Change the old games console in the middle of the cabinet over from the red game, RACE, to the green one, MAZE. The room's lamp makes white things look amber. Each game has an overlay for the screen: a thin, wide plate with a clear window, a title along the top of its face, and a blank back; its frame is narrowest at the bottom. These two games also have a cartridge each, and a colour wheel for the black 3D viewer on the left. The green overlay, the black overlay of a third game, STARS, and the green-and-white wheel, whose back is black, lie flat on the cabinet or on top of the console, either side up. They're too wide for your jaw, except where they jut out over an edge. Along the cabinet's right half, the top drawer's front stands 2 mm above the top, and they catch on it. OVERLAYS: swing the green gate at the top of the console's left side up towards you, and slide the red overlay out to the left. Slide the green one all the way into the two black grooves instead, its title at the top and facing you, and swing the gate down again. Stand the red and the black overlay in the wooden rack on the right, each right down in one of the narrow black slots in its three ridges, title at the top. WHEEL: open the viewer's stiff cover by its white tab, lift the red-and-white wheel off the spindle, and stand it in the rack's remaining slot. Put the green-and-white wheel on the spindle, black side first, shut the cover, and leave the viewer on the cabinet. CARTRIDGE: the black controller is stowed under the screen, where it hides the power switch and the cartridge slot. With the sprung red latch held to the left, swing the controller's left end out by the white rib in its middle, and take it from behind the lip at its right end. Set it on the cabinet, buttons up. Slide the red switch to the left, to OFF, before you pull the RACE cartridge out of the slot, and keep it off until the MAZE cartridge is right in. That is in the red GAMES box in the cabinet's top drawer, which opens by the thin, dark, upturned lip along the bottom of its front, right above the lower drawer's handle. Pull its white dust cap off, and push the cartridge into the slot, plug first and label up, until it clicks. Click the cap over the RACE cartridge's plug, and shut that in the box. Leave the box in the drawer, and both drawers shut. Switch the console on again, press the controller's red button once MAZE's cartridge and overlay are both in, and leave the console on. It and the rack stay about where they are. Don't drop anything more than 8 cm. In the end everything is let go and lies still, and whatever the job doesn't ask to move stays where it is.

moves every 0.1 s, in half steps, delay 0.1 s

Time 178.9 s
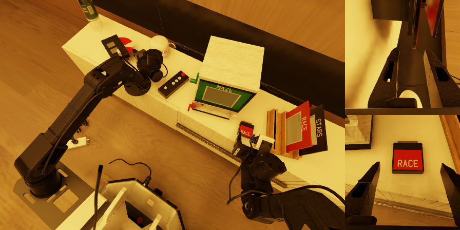C567 R571645286534547582592500462070 L455648392442514580493401512027

hold
hold
hold
L514472488495508503500
L527444475491516508500
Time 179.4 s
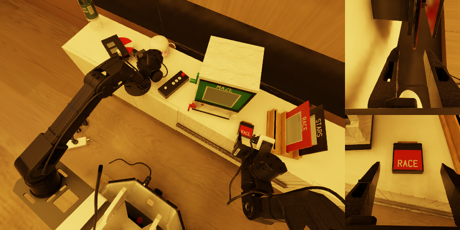C567 R571644286534547582593500462070 L455648392443515581495401514027

L521432481487522513519
L507442496486524514519
L492456503483526518510
L489460502484528520500
